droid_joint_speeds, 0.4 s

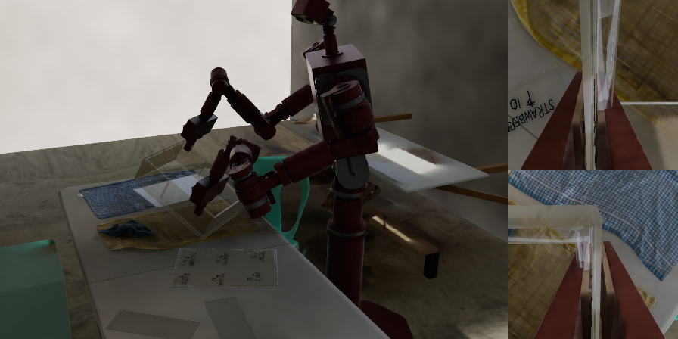R joints 159 -102 -106 -79 -17 115 38, 575 -204 250, 45 -24 -86, -46 -89 0, 2. L joints 12 79 5 -97 -42 72 -66, 510 104 127, 40 -21 -89, -46 -89 0, 2. Base. Head 22 60. Camera 303 1953 951, 1 -94 -34, -100 -1 0

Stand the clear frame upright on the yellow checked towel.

[0.00, 0.01, -0.14, -0.17, -0.02, -0.05, -0.08, 1.00, 0.16, -0.03, 0.05, -0.16, 0.48, 0.08, -0.37, 1.00, 0.000, 0.000, 0.000, 0.00, 0.00]
